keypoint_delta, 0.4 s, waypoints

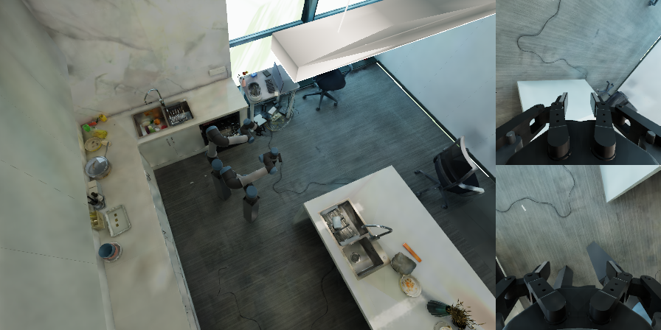R 256 2289 1162, 1 100 -1, 14 -2 -99, 85. L 186 2347 1604, 70 71 -5, 56 -50 66, 35. Camera 2987, 0 89 45, 100 0 0

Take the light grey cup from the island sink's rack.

R642525484561494502529495500 L500500500
